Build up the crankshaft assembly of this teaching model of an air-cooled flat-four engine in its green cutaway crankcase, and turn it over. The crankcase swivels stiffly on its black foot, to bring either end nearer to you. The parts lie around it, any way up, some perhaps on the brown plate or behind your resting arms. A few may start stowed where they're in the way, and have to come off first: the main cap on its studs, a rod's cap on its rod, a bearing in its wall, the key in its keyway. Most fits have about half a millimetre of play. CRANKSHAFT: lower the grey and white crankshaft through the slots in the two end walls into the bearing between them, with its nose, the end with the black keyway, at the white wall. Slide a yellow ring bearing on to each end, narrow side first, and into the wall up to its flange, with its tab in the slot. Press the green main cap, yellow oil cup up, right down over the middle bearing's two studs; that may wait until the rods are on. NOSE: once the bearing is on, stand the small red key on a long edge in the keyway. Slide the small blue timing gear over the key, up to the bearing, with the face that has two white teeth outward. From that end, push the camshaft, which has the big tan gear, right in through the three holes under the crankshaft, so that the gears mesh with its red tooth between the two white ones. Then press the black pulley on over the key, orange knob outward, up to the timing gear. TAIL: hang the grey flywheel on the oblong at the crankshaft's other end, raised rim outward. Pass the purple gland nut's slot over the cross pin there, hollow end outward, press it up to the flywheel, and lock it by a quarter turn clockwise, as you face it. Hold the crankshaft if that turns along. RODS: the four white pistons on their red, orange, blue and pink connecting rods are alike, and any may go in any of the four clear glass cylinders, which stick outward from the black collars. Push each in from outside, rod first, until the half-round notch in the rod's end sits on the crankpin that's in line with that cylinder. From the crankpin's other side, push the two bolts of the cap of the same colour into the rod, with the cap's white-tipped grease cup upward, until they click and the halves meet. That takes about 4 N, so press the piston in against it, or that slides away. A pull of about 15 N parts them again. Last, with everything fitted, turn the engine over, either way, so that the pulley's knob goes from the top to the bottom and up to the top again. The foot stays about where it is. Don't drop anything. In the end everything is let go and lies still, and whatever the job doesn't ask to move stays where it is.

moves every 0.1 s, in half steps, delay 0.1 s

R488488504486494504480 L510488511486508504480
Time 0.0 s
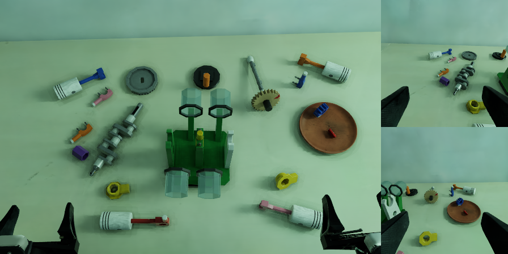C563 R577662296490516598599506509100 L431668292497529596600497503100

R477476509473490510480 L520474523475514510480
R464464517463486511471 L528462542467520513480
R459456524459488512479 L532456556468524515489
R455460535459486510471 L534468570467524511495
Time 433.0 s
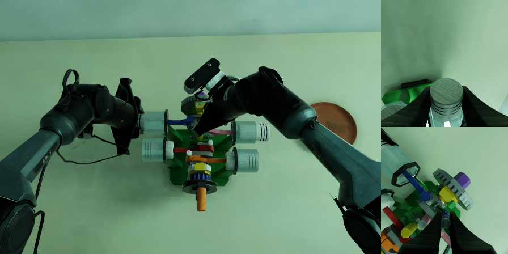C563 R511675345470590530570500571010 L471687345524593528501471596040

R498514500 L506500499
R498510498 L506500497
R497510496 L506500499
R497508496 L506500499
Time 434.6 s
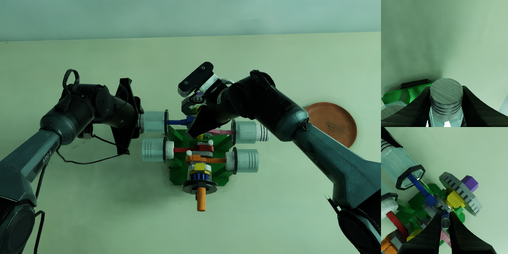C563 R508676345469590530570501571010 L471687345524593528501471596040

R498506500 L506500499
R498504500 L506500499
L506500499
L506500497
L506500497
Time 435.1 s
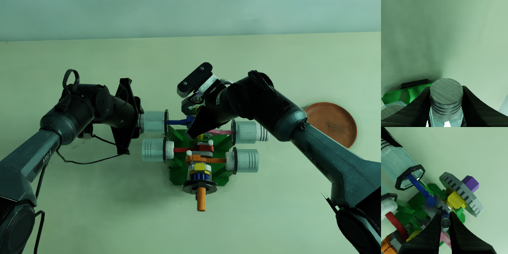C563 R508677345469590530570500572010 L471687345524593528501471596040

L506500499
R500500502500502500490 L506500499
R500500502500504502490 L506500497
R496500501 L506500497
R494500501 L506500499
R490500501 L506500499
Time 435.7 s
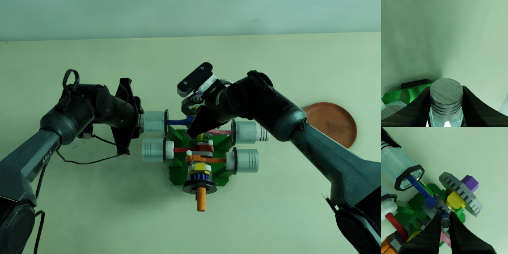C563 R508677345470590530571501570010 L471687345524593528501471596040

R488500500 L506500497
R484498498 L506500497
R477496497 L506500499
R473494496499498506490 L506500499
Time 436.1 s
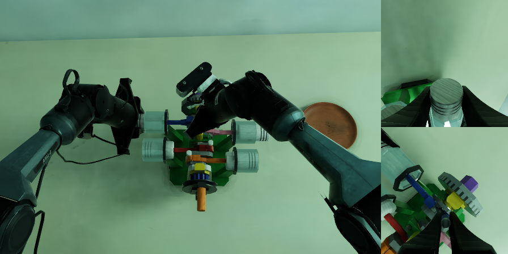C563 R508677345471591530571499570010 L471687345524593528501471596040

R467492495499498508490 L506500499
R465490495499498510490 L506500499
R458488492504498512490 L506500499
R454486490508496513490 L506500499
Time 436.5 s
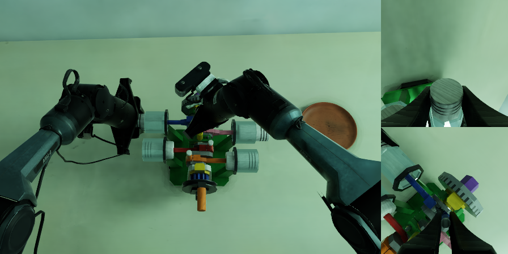C563 R508677345472591529571499570010 L471687345524593528501471596040

R454484490510496513490 L508500497
R450484489506498513490 L508500499
R448484489502498514490 L508500499
R446484490502498514490 L508500499
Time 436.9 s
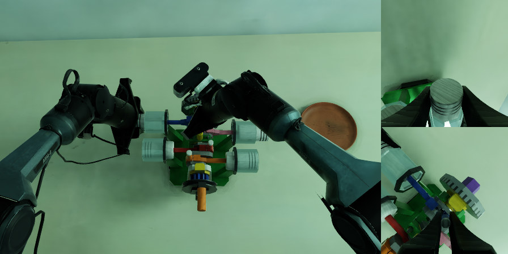C563 R507677345472591530571499571010 L471687345524593528501471596040

R442484490502496514490 L508500499
R440484489504496516490 L510500499
R500500500500500500490 L500500500
hold
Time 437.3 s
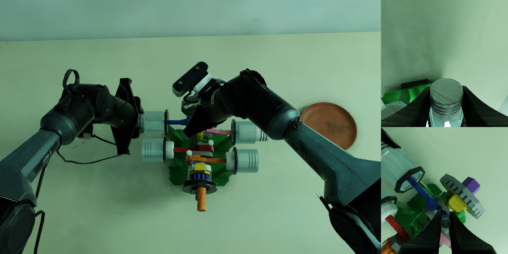C563 R507677345472591530571499570010 L471687345524593528501471596040

R494498499
R494500499
R496498499499500504490 L502500500496500501490
R496498499497500507490 L502500500492500501490
R496498501495500507490 L502500498494500499490
R494498501495500505490
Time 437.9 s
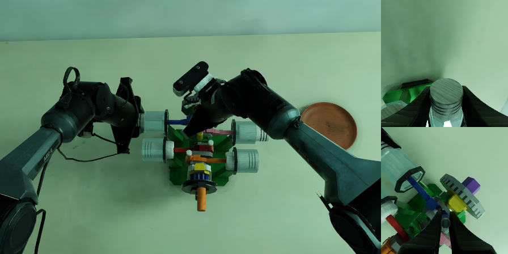C563 R507677345472591529571500570010 L471686345524593526501473596040

R492498499
R490498499
R484498498
R479496497501500506490
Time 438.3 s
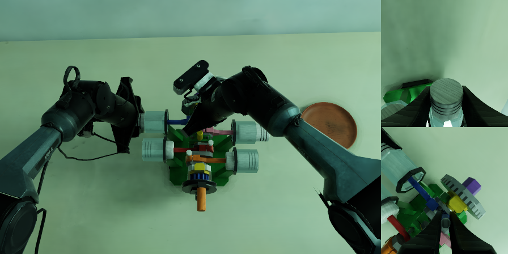C563 R507677345471592527571502570010 L471686345524594526502473596040

R475494496501498506490
R471492494503498508490 L504500497
R467492493503498508490
R462490491503498510490 L504500499
R458488490503498510490 L506500499
R456488490504496512490 L506500499
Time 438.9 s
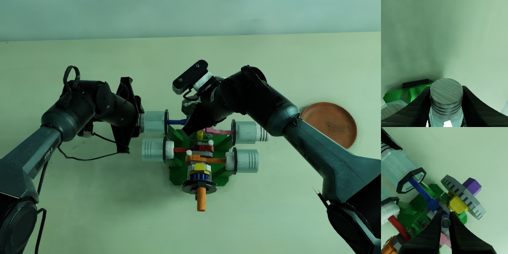C563 R506677345471592527571502570010 L471686345524594526502473596040

R452488489504496512490 L506500499
R448488489506496511490 L508500499
R446486488506496511490 L508500499
R444488488506496513490 L508500499
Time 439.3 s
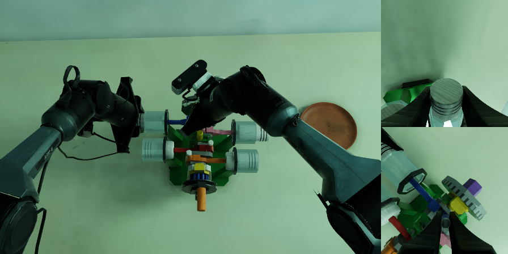C563 R506677345471592527571501570010 L471686345524594526502473596040

R440488489506496513490 L508500499
R442488488504496514490 L508500499
R444488488504496514490 L508500499
R454486488504498512490 L510500499
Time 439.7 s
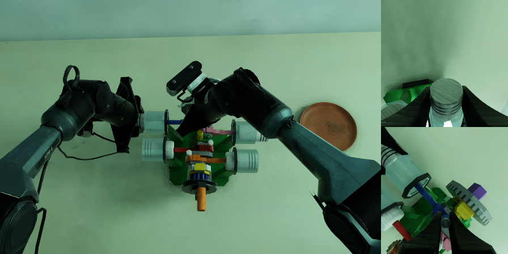C563 R503677345471591529571501571010 L471686345524594525502473596040

R456486488504496512490 L510500499
R456486488504496512490 L510500499
R456486488504496512490 L510500499
R456486488504496512490 L510500499
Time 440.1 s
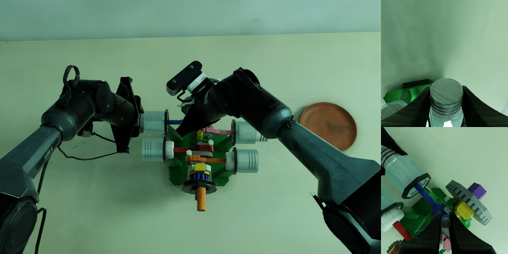C563 R503677345471591529571501570010 L471686345524594525502473596040

R456486488504496512490 L510500499
R456486488504496512490 L510500499
R456486488504496512490 L510500499
R467484497503496510490 L504500499
R478484501505498507490 L500500498
R485482506505498507490 L498500498
R491482509505500505490 L496500499
R495484509505500505490 L496500499
R499486510505500503490 L496500499
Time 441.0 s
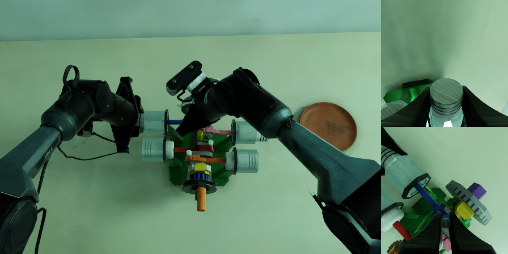C563 R503677345471591529571501570010 L471686345524594525502474596040

R506488513 L496500499
R510490513504502501490 L496500499
R512492512 L496500499
R512492512 L496500499
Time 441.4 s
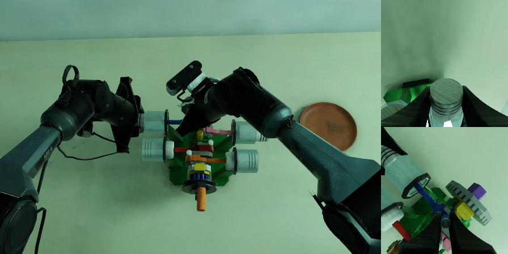C563 R503677345471591529571501570010 L471686345525594525501474596040

R510492513 L496500499
R512492512 L496500499
R512492512 L496500499
R510492513 L496500499
R510492513 L496500499
R510492511
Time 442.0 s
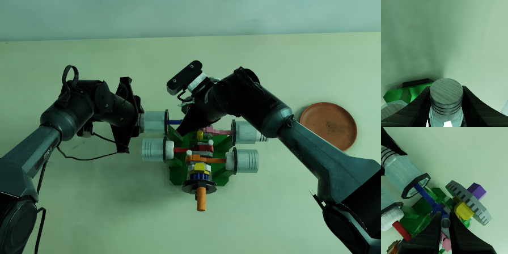C563 R504677345471591528571501570010 L471687345525593525501474596040

R508492511
R507492509
R507494509
R507494509
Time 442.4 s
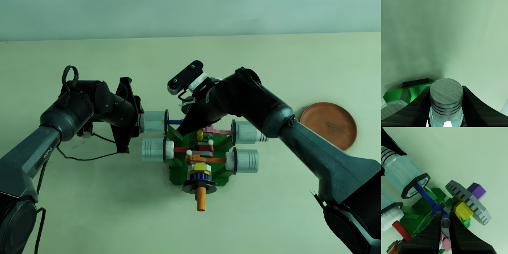C563 R504677346470591528571501570011 L471687345525593525501474596040

R505494509
R505494509
R505494507
R495498497500500498490
R486502488498498498490
R481504482496498501490
R476506477
R472508474494496501490
R469510470494496501490
R465510467492496501490
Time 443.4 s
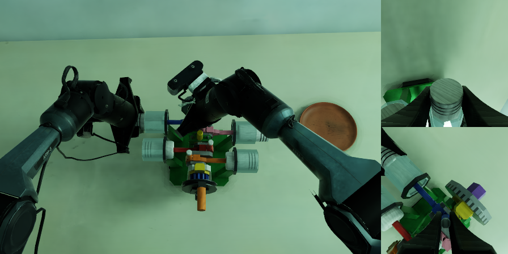C563 R504677345470591529571501570011 L471687345525593525500474596040

R467510466492496501490
R463508467492494501490 L504500499
R459506466494494503490 L510500499
R459506466494494503490 L508500501
R459506468492494503490 L508500501
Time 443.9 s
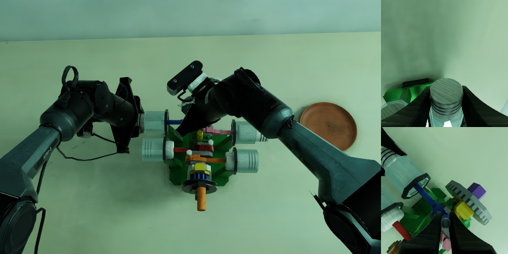C563 R504677345471591529571501570011 L471687345525593525500474596040

R461506467492496503490 L508500501
R461506467492496503490 L508500501
R461506467492496503490 L508500501
R461506467492494503490 L508500501
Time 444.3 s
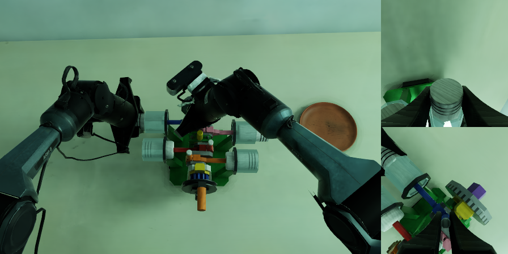C563 R503677345471591529572501570011 L471687345525593525501474596040

R463506469495494505490 L508500501
R465506471495494505490 L508500499
R465506471495494505490 L508500501
R465506471495494505490 L508500501
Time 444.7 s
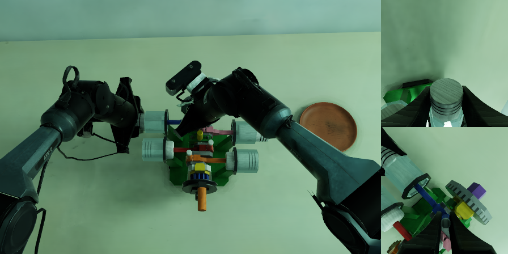C563 R503677345471591529572500570010 L471687345524594526501473596040

R465506471495494505490 L506500501
R465506471495494505490 L506500501
R465506471495494505490 L506500501
R484504486496498503490 L500500500500500500490
R502500502500500500490 L496502501
R500500500500500500514 L496502501500500502514
R498500498500500500507 L496502501500500502509
R495502497 L496502501500500500507
R501506494 L490502503
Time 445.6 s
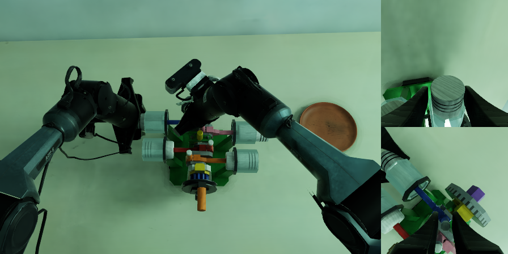C563 R503676346470591530572500570018 L472686345524594525499474597049

R503510492 L486502504
R503510490 L486502504
R503510492 L488502504
R502490488 L488484498
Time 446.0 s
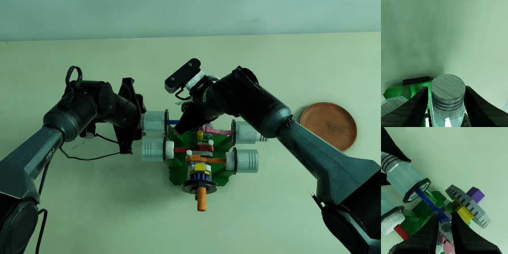C563 R502675346470590531572500570017 L472686345525594525500474597049

R502470486496500499500 L488468490
R503448477496504501500 L493448481498500498500
R502434469497508505500 L497430476499500496500
R501448449493516507500 L527438478498500486479
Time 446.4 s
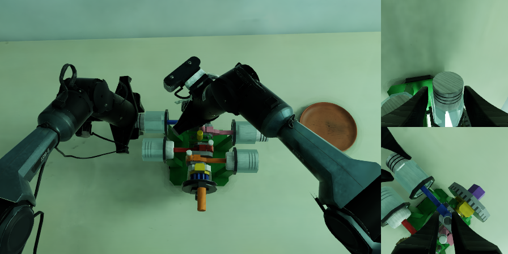C563 R502671344471591529572502569017 L471682344525594524501475597049

R496464434489524510500 L558454480495498477479
R498482432487526508500 L570468484492496473490
R502494429487528508500 L582472482491498469480
R506498428487530508500 L590474481489498467480
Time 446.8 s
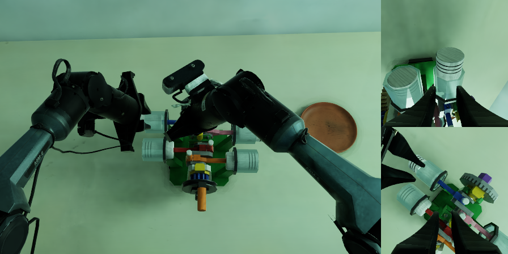C563 R501663334468591528580509559017 L478675341535591523497477597024

R506498432487530508500 L588478481489498469491
R508498430487532510500 L588488483488498471491
R509498424488534512500 L589494485488498471491
R509500438491528509500 L571498488491500477500
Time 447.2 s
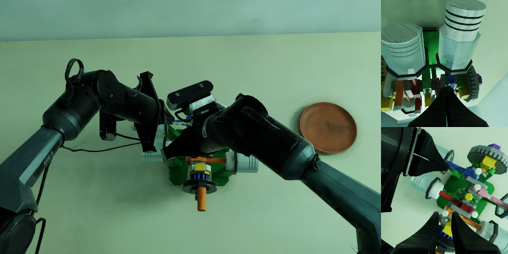C563 R502663321469591527588517544017 L492673339549585518493483598000

R513504437489528510500 L544498494494500487500
R516506431490530512500 L522496499499498494500
R516508443491528509500 L510494503
R517510447491528509515 L508496503
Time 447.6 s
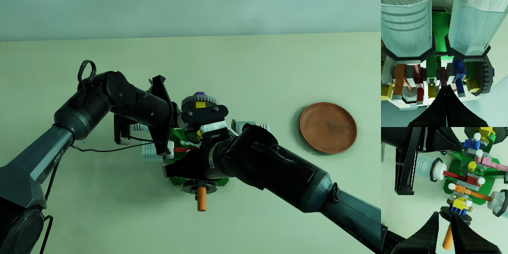C563 R504662309468591527593525527017 L498673338555582514491488599000

R517512451491524509515 L506496501
R518512455491522507507 L506496501
R515512463493518505500 L506496501
R510516474495514505500 L504496501
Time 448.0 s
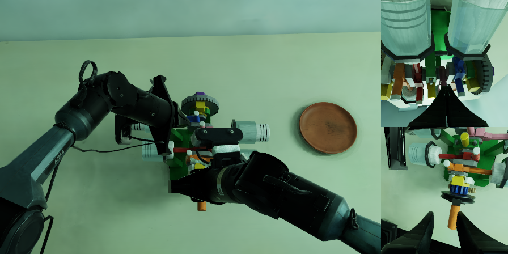C563 R506663300467591526594531512031 L498673338555582515491488599000

R508520483497512505500
R506522487498510502500
R505520489498508502500
R505518491498506502500
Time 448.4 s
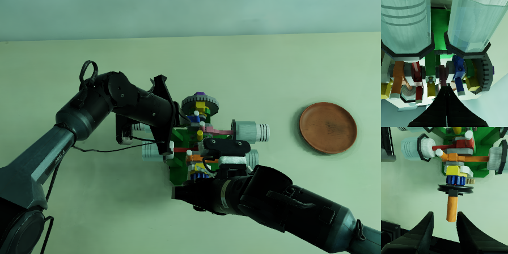C563 R507666297467591526594533504031 L499673338555582515491488599000

R505516491498506502500
R505518491498506500500
R505514491
R503510495
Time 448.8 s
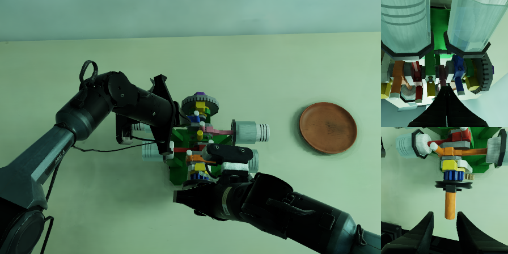C563 R508668295467591526594535500031 L499673338555582515491488599000

R504506499
R502506502
R504506501
R504506501
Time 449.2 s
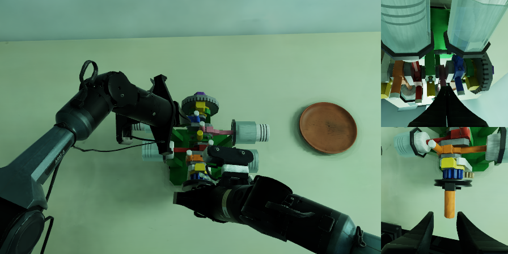C563 R508669295467591526594535499031 L499673338555582515491488599000

R502504502
hold
hold
hold
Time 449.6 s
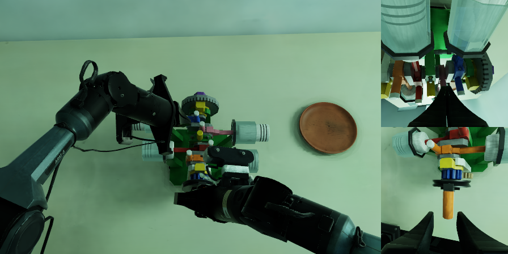C563 R508669295467591526594534499031 L499673338555582515491488599000

L508512503
L519524505
L517524506
L517526506
L515526506
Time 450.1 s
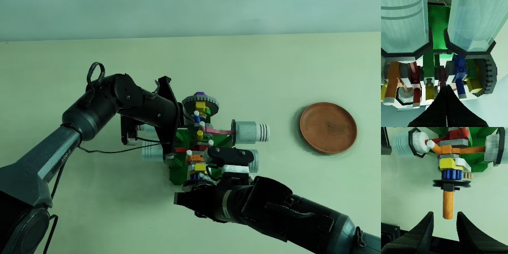C563 R508669295467591526594534499031 L501675338555582516491487599000

L511520505
L508514503
L508510501
L512506500500502500500
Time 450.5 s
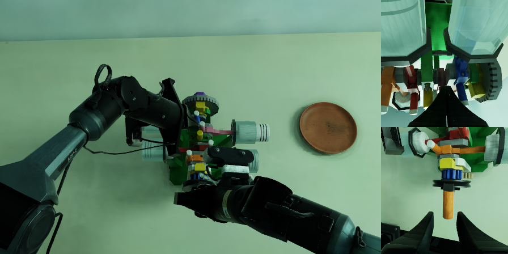C563 R508669295467591526594534499031 L503677339555582516490488599000

L516506498
L512504498
L512504496500502498500
L514504496
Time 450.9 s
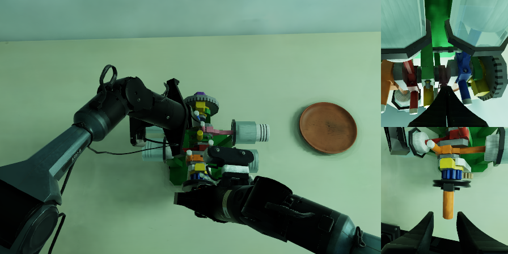C563 R508669295467591526594534499031 L505677339556582515491487599000

L514502496
L512504496
L508504497
L506504497
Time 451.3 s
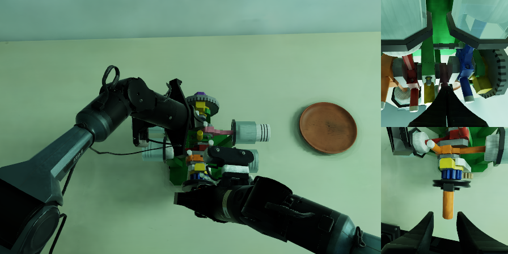C563 R508669295467591526594534499031 L507677338557581516491487599000

L506504497
L506506497
L506506497
L504504497
L504504497
L504504497
L504504497
L504504497
L504504497
L502502498
R487474510505500507480 L495488495502504502500
R474448518508500515480 L487474494505508503500
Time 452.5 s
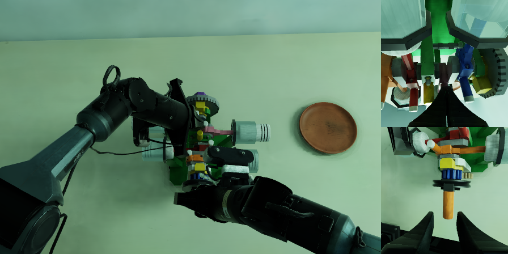C563 R508669295467591527594534500026 L507677339556581516491487599000

R467432523511500519491 L482464490505510505500
R484446545505506518487 L482462490510516511500
R507464566496512517488 L484464490516522514500
R520480568492514513500 L485470492516522514500
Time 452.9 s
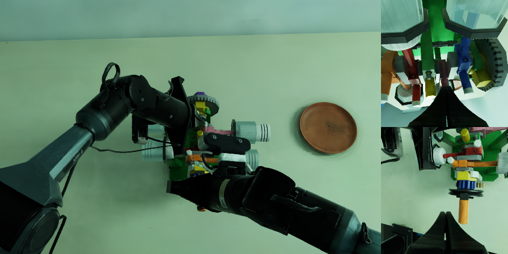C563 R504660300460586531591542501000 L507674338554582515497483599000

R530502564485512510500 L487476494516522514500
R539518561481512509500 L487478494516522516500
R547528562479514507500 L485482496519524518500
R551530557477514509500 L484482498519524518500
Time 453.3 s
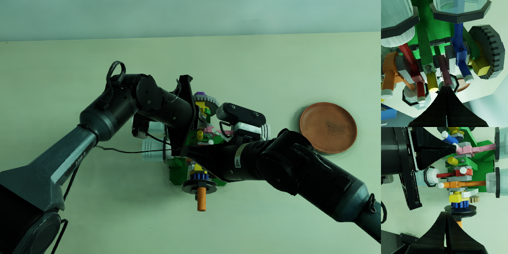C563 R510661312457586528588547490000 L508673337550585515512476596000

R554530555479514511500 L484482500519524518500
R556528554480514513500 L484482500519524518500
R537520533485510510500 L482486503514516512500
R541520530486510512500 L482488503514516512500
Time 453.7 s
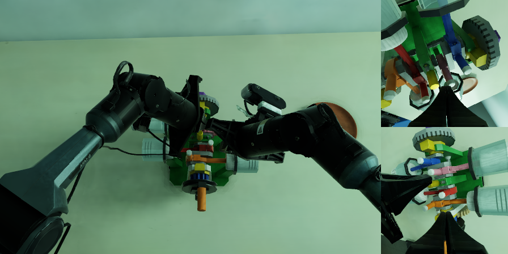C563 R519665322454586524584550478000 L508672336546587516527469591000

R549522533486514516500 L482488503514518514500
R561526544484516518500 L484486502517520518500
R542520528488512514500 L482486503512514514500
R542518526488512516500 L482488505512514514500
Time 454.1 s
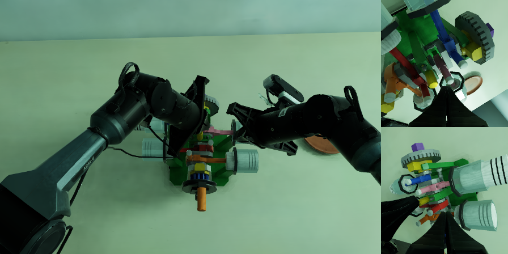C563 R527668329450583523578555469000 L509671335542589518538464585000

R551518531488514518500 L482490505514518516500
R562520539489518522500 L482490505517522518500
R544514526492512515500 L480494505512516514500
R544514522494512517500 L480494505510514515500
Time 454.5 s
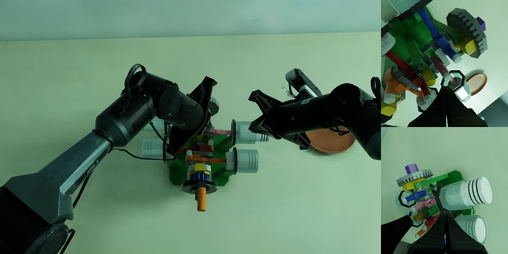C563 R535671336445580524570560461000 L510670335539590521549461578000

R552516525495514519500 L480494505512516516500
R565520533493520523500 L480494505515520520500
R546516522494514517500 L479496507510514517500
R542528510490514518500 L479496507511516519500
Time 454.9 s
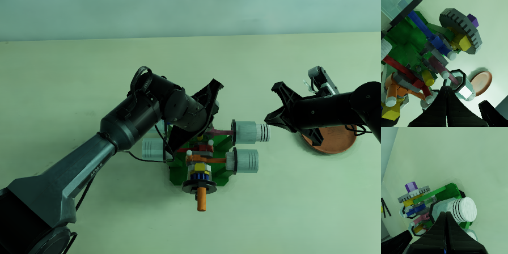C563 R545673342441575529560565455000 L510669335535591523559460570000

R541540502486514518500 L479496507513518520500
R544546500485514520500 L479498507513520520500
R528532498488510516500 L479498507508512515500
R505526489490506512500 L479498507508512515500
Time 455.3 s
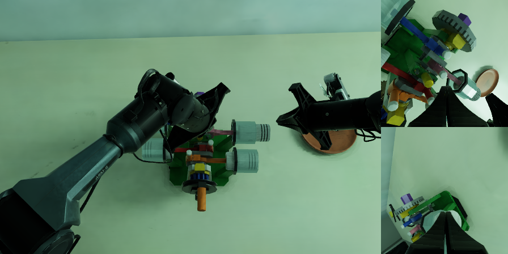C563 R552680344438572530552567447000 L511669335530592525569461561000

R485524482487502508500 L479498507508512515500
R481526479487500506500 L479496507509512517500
R481524481487502506500 L479496507508510515500
R483520482489502506500 L477496507508508513500
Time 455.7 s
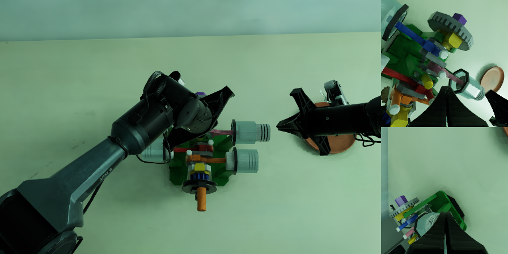C563 R552684342436572527550566443000 L511669335527592527575462554000

R486518486491504505500 L477498507506506511500
R491512491493504505500 L477498507511514519500
R493506493495504505500 L479498507516522526500
R493502495495502505500 L479498507519530534500
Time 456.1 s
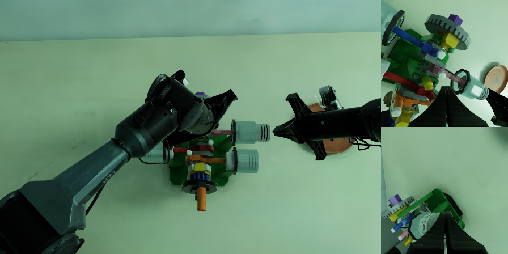C563 R551686340436573525549564441000 L511669335524593529581465547000

R495500497497502505500 L477498509519532536500
R495500497497502505500 L475496510519530536520
R495500497497502505500 L475496512519530536520
R495500495 L475494512519530536514
